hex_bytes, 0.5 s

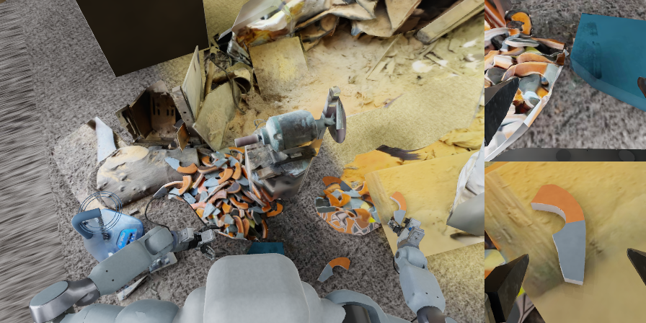R 688 1420 422, 33 65 68, 90 0 -43, 89. L -96 1328 316, 71 68 17, 23 0 -97, 101. Camera 1560, -1 89 45, 100 2 0

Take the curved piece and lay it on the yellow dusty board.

8147F973D80080080000D800800800800800800002
